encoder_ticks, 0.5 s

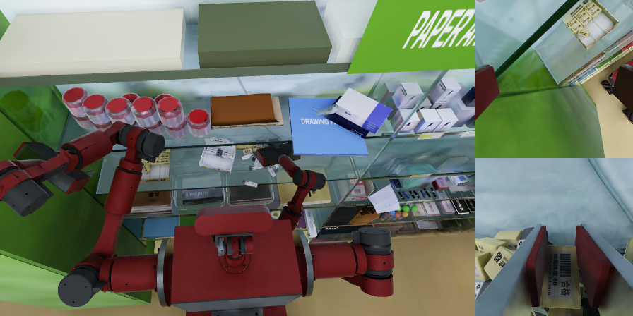R joints 122 -117 -79 -118 -4 87 -25, 535 -173 53, 86 25 -46, 23 -97 -10, 21. L joints -37 111 -106 -116 -29 -148 -7, 298 454 330, 56 1 -83, -52 -77 -37, 92. Camera -160 4 1051, 53 -3 -85, -6 -100 0
3434,712,1153,708,2004,3038,1767,21,1628,3313,846,729,1718,370,1964,92

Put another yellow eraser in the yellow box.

3461,692,1138,688,1953,3059,1783,11,1628,3313,846,729,1718,370,1964,92
